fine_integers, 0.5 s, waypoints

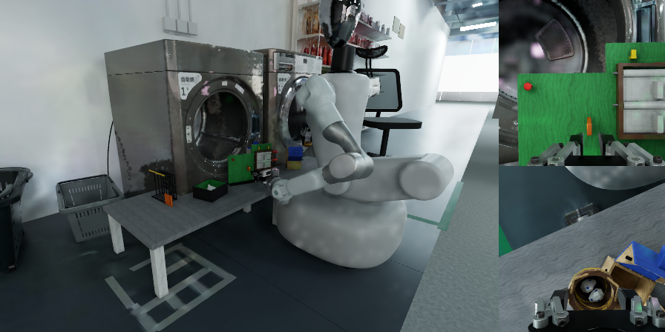R 324 -301 415, 7 2 -100, 36 93 4, 61. L 347 188 325, 94 -34 1, -34 -94 0, 20. Camera -569 1156 758, 67 -68 -29, -71 -70 1
32357,-30080,41490,5672,30243,486,6134,34663,18763,32466,20274,-3509,20392,1984

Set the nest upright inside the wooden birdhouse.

38183,-26233,36110,1525,30875,571,5870,34670,18780,32472,20283,-3504,20390,1962
